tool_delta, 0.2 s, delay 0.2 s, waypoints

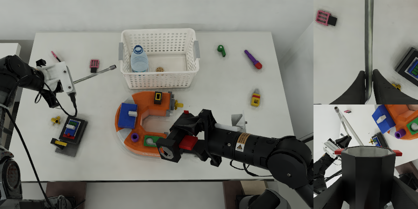R 67 548 159, -75 55 36, 29 77 -57, 50. L -294 703 350, 19 94 28, 33 21 -92, 8. Camera 856, 1 92 39, 100 -1 0

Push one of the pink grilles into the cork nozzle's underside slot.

R515489513503504498486 L452469557484481528492
